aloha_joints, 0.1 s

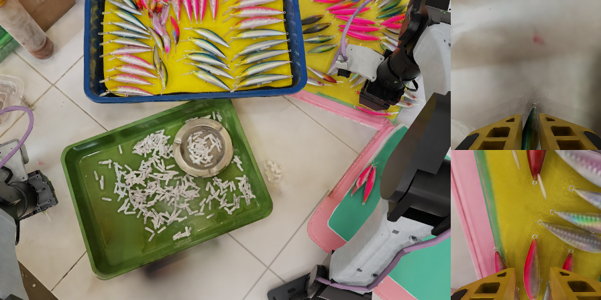R joints -41 120 89 -59 -4 -83, 301 -401 28, 5 5 -100, 66 -75 0, 26. L joints 20 106 68 -36 4 19, 369 271 34, 29 3 -96, 2 -100 -2, 12. Camera 144 -16 768, 21 -9 -97, -39 -92 0
[0.352, 1.852, 1.188, -0.626, 0.075, 0.325, 0.13, -0.717, 2.093, 1.547, -1.024, -0.068, -1.441, 0.28]

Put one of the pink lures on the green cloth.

[0.360, 1.899, 1.143, -0.509, 0.116, 0.341, 0.00, -0.714, 2.095, 1.554, -1.034, -0.064, -1.434, 0.29]
